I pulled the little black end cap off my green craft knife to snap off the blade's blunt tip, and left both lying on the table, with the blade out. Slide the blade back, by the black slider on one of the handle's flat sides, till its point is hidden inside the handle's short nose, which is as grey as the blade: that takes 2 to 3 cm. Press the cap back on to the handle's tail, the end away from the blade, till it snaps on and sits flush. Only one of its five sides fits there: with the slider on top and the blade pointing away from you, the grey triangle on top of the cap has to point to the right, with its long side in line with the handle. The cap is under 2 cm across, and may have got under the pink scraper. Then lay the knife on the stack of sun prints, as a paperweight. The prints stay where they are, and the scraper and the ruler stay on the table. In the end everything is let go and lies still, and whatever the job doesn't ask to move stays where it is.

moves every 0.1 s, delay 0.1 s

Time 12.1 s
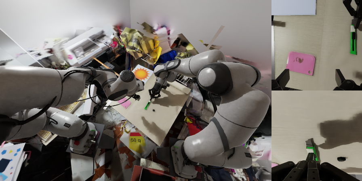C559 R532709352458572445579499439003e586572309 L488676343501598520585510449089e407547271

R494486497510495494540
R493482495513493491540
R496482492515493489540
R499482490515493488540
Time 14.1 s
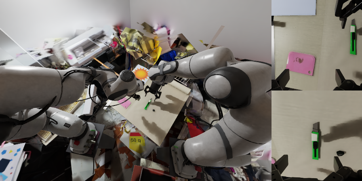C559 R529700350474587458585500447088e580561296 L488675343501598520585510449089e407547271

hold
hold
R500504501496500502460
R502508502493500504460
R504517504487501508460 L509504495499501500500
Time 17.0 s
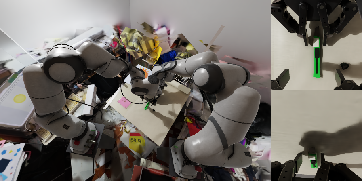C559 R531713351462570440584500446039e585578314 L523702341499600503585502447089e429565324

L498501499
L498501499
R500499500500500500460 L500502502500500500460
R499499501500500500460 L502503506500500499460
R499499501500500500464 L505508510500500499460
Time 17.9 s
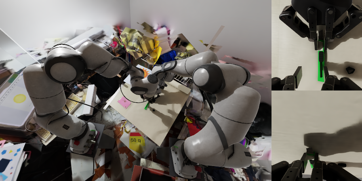C559 R531713351462570440584500446018e585578314 L521703345499600504585504448041e429566325

R500499500 L513515502498501499493
L513516500
L513516500
L513515500
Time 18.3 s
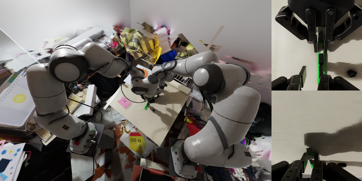C559 R531713352462570440584500446018e585578314 L522706345498600504585504447028e430568326

L512515500
L512514500498500497500
L512512500498500497500
L513511500498500497500
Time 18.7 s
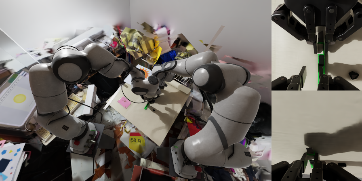C559 R531713352462570440584500446018e585578314 L521708345497600504585504447028e431569327

L513510500499500497500
L513509499499500497500
L513508499499500497500
L513508499498500497500
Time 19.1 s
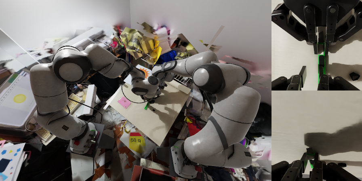C559 R531713352462570440584500446018e585578314 L521708345497600504585505447028e432569327

L513507499498500497500
L513507500498500497500
L511507499
L508506499
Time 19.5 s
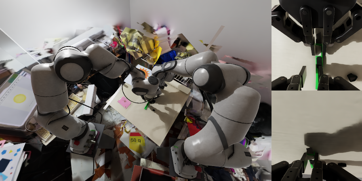C559 R531713352462570440584500446018e585578314 L524709345499600503585502447028e432570328

L504504500
L502501500
hold
L499497501
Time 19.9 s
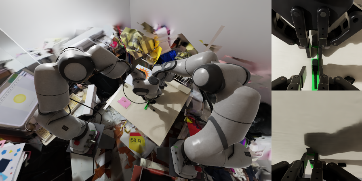C559 R531713352462570440584500446018e585578314 L525711345500600502585501447028e433572329

L498497501
L498498500
L498498500
L498498500
L498498500
L498498500
L498498500
L497499501501499500500
L496500502
L495501502
L496501501
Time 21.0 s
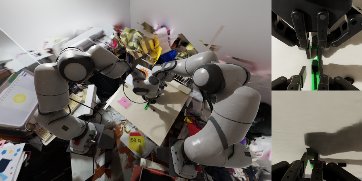C559 R531713352462570440584500446018e585578314 L525710346500600502585501447028e433572329

L496501500500498500472
L497501499500498500472
L497501499500498500475
L497501498500498500485
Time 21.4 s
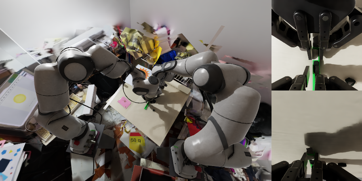C559 R531713352462570440584500446018e585578314 L525711346500600503585501448006e433572329

L497501498500498500495
L498500498
hold
hold
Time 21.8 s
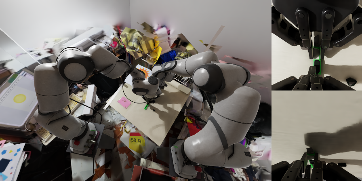C559 R531713352462570440584500446018e585578314 L524711346500600503586501449000e433571329

hold
hold
hold
hold
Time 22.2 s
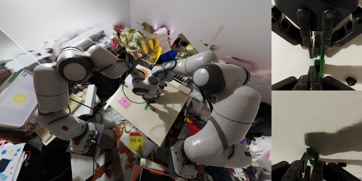C559 R531713352462570440584500446018e585578314 L524711346500600503586502449000e433571328

L498500495
L495499490
L491499484
L488499480
L487498478
L486497477
